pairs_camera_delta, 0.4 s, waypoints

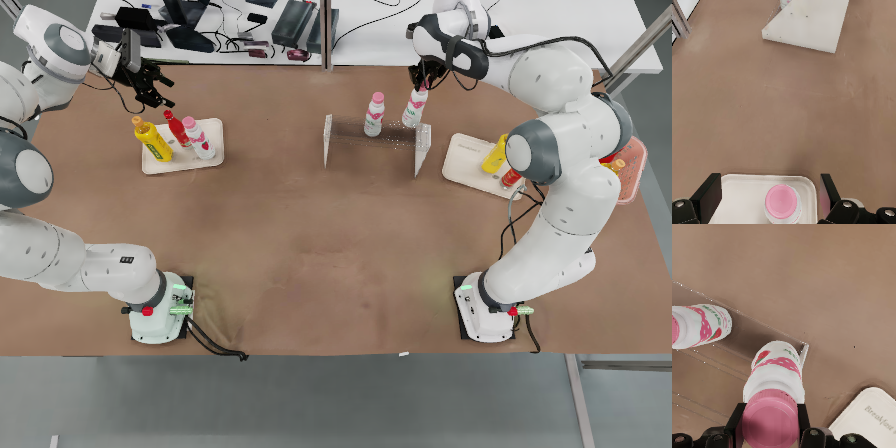R 287 -454 1137, -2 36 93, 94 -31 14, 40. L -495 -390 1044, 57 19 80, 19 92 -35, 75. Camera 1158, 2 -36 -93

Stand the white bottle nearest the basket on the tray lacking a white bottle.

R: position x=+70 y=-8 z=-83 rotation rx=+0.1 ry=-2.5 rz=-6.7 grip=-40 | L: position x=+0 y=+0 z=+0 grip=+1
